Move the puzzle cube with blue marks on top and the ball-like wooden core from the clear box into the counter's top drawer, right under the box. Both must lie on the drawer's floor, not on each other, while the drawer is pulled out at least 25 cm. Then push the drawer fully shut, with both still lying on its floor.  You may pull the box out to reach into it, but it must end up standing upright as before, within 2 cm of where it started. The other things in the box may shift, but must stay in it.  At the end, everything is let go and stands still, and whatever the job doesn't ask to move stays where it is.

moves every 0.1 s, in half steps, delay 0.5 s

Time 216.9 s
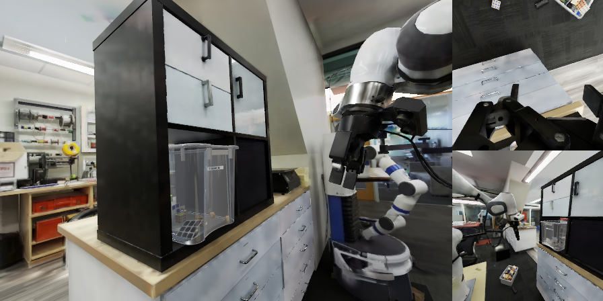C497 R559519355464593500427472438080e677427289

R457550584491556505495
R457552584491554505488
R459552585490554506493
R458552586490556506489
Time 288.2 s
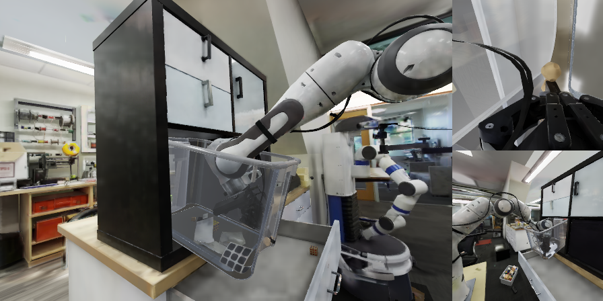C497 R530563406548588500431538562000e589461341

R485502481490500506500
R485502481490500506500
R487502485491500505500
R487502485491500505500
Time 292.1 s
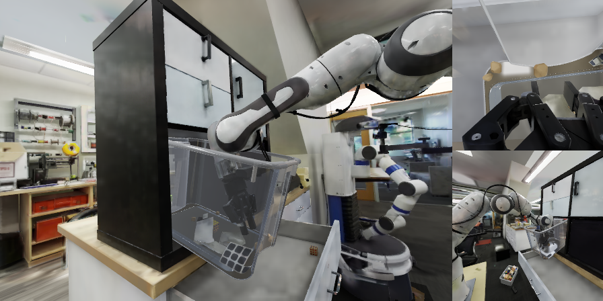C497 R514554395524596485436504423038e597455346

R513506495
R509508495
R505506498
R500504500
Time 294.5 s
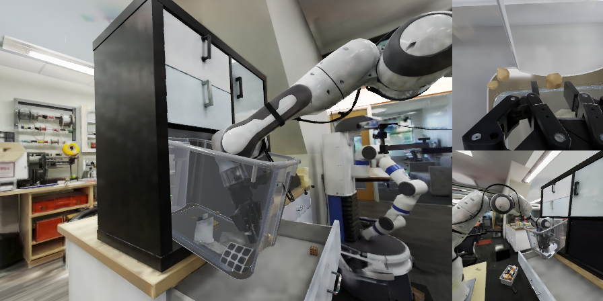C497 R520562396527595486439506421038e598455347

R496510485491498505500
R496510485492498503462
R496510485492498503462
R499510488494498504465
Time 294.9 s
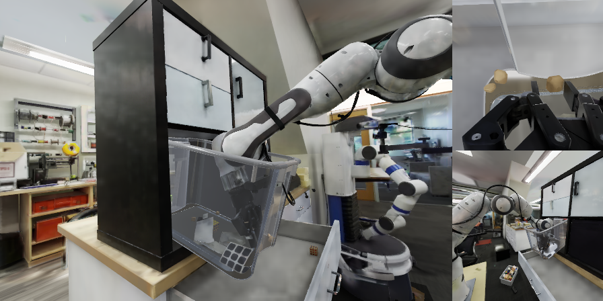C497 R520564395527595485439505421038e597456347

R499508493496498503475
R499506493497500501479
R499506493499500502479
R499506493500500500479
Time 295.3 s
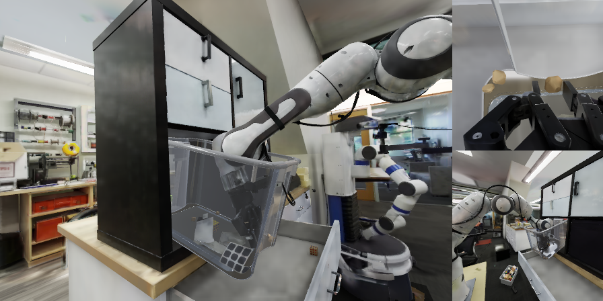C497 R519564395527595484439504421031e597456347

R499506493
R499506493
R500506496
R500506496
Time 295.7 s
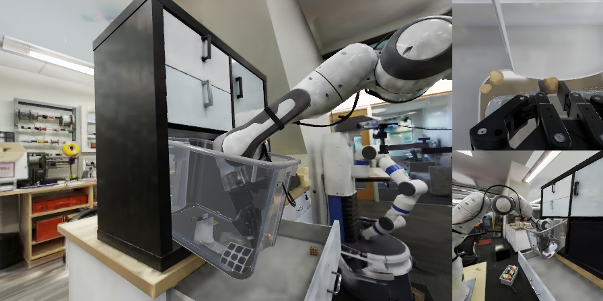C497 R519564394526595482439502420021e598456348

R494484499501500503490
R489462504503500504490
R483424507508500511490
R481388515514500513490
R487352518518500518490
R497330514520502519490
R514324507516502517490
R530326501514502513490
R543334499509502509490
R553338497506500505490
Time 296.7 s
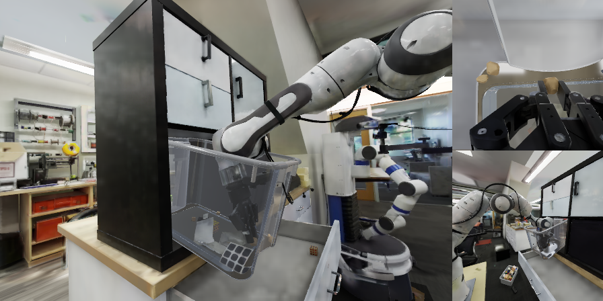C497 R515558394520597485440500420021e599453346

R559340493504500502490
R562340492504500502490
R560338491
R560338491502500501490
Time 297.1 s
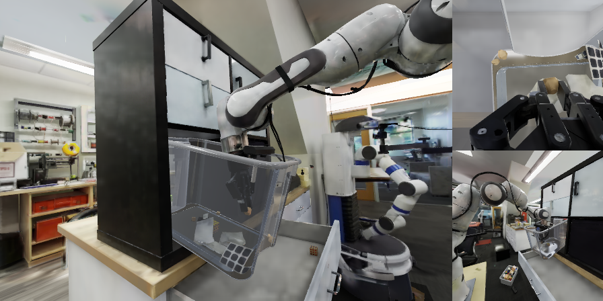C497 R513535396510599492439500421021e606442340

R557336492502500501490
R554334493502500501490
R542376496
R531418500
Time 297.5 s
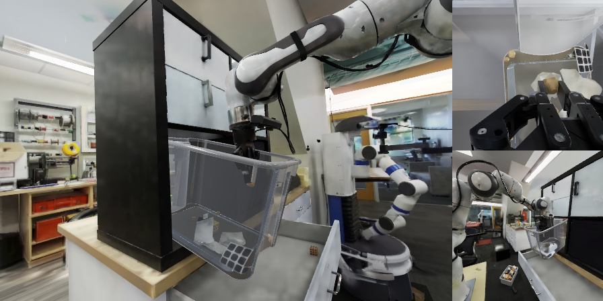C497 R518514396506600495439500421021e614435334

R521456503
R517476506
R513482506
R508486506
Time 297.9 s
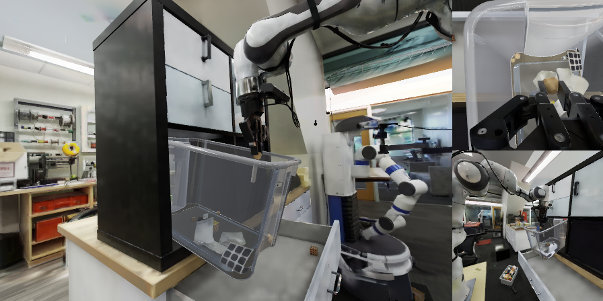C497 R524494394504600497439500421021e620430329

R502492505
R498498504
R496502503
hold
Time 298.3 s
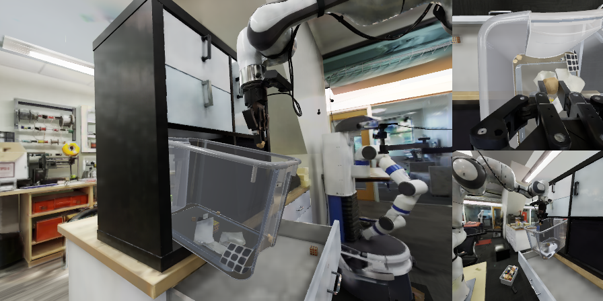C497 R526487393504600497439500421021e622429328

hold
hold
hold
hold
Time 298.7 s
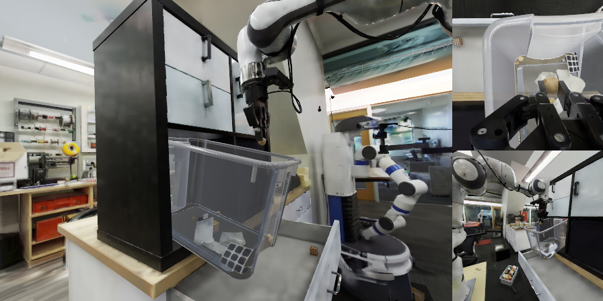C497 R527486394505600496439500421021e622429329

hold
hold
R504498502
R504498502
R522486533
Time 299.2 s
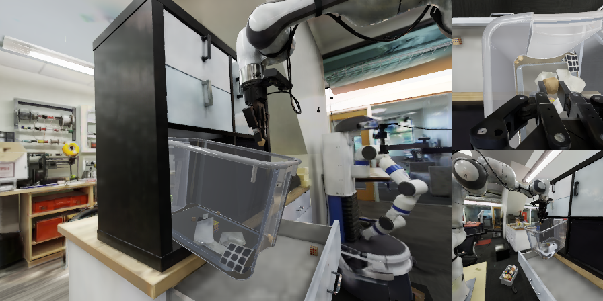C497 R526486394505600496439500421021e621430329

R539472561
R557458597
R568450620
R572466635
R569484641
R564524633499498502490
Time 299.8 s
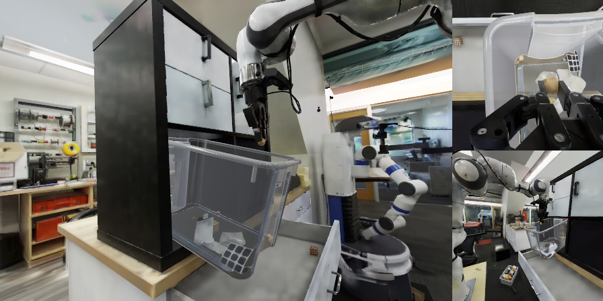C497 R528485396505600496439500421021e621430330

R560558627
R553592610500498504490
R547612601502498505490
R543626590503498508490
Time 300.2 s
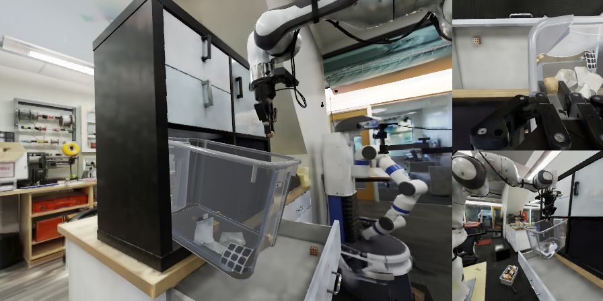C497 R541478414505600497438501421021e622431335

R546632580503498508490
R547632576503498508490
R549632573503500508490
R546634569502500510490
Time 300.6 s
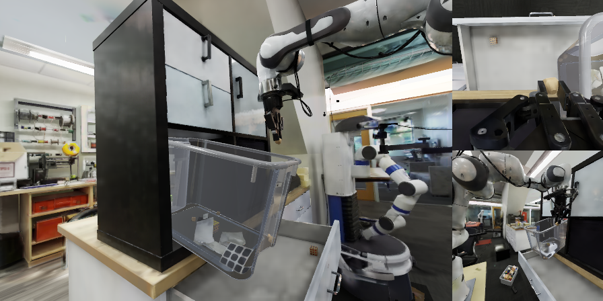C497 R551487432505600497439501421021e622435342

R543636568502500510490
R538640563502500510490
R533644560502500510490
R527648553501500512490
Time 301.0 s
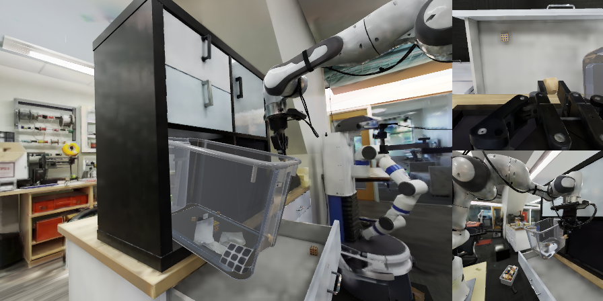C497 R559506445505600498439502421021e623437347

R524650552501500512490
R520654545501500512490
R517654542502502510490
R511656537502502510490
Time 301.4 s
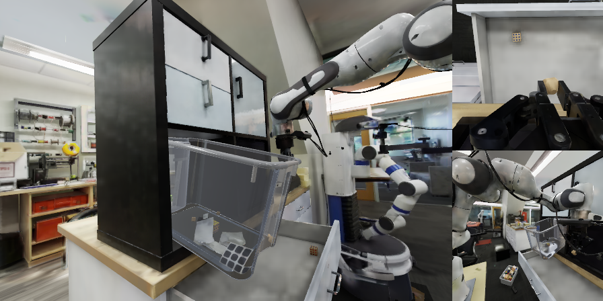C497 R567523454505600499439502421021e623441352

R508658533500502509490
R507658532500502509490
R508658535500502509490
R504652538502502510490
